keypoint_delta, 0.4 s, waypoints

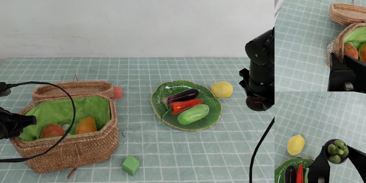R 375 398 402, 41 90 16, 34 1 -94, 59. L -310 402 290, -13 86 50, 97 0 25, 17. Camera 517, 1 68 74, 100 -1 0

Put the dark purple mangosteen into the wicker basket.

R500500500503500491497500509 L501503499522496511474495500
